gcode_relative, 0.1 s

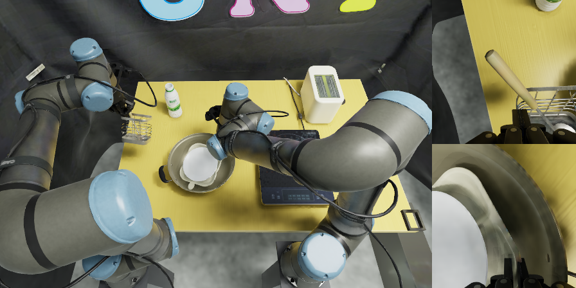R 421 -26 68, -14 18 -97, 58 -78 -23, 8. L 477 325 243, 9 -2 -100, -17 -99 0, 3. Camera -118 -33 999, 53 2 -85, 0 -100 -2

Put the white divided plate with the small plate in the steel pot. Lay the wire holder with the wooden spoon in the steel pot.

T1 G91 G1 X0.4 Y-0.2 Z-0.2 A-0.2 B-0.1 C0.0 S0.0
T2 G91 G1 X0.0 Y0.0 Z0.0 A0.0 B0.0 C0.0 S0.2
